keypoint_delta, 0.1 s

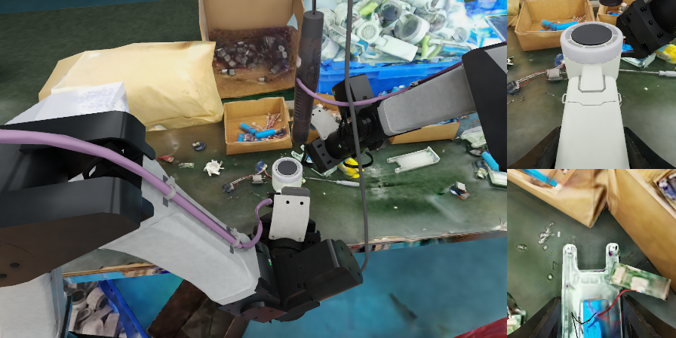R 112 553 521, -43 80 42, 76 7 64, 42. L 36 493 323, 9 36 93, 99 2 -10, 38. Camera 569, -3 75 66, 100 4 0

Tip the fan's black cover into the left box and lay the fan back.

R500500500532503527468497473 L500502500461498503536500496
